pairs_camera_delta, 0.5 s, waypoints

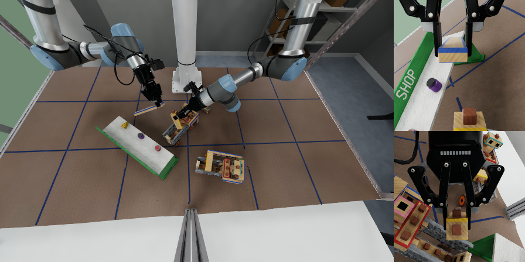R -190 -140 611, 35 83 43, -21 52 -83, 32. L -108 -80 647, -80 40 46, 22 -52 83, 32. Camera 809, 5 -42 -91

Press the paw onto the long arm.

R: position x=+7 y=+0 z=+7 rotation rx=+0.1 ry=+0.0 rz=+0.0 grip=-31 | L: position x=+0 y=+0 z=+0 grip=-32
